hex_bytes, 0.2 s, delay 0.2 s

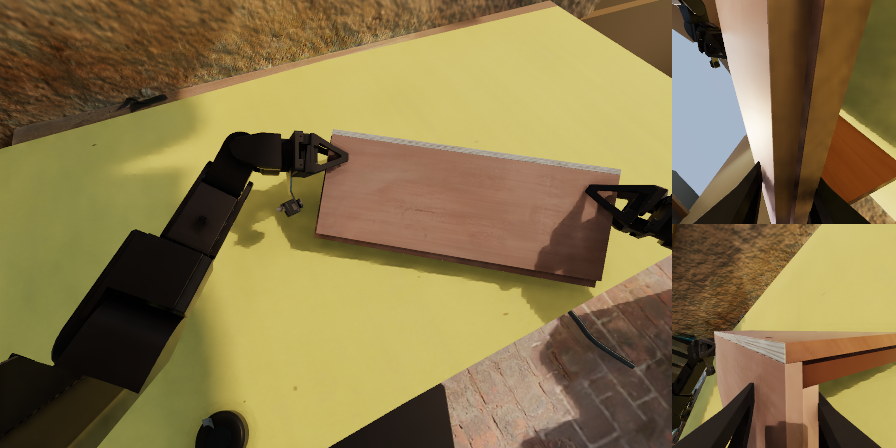R 441 416 299, -68 22 70, 57 76 31, 39. L 6 416 377, 95 25 16, -30 80 51, 31. Base. Camera 519, 0 87 50, 100 0 0

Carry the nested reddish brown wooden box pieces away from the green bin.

85984E7F07FD8297DAFFF7B382987D813801825FFF800800800
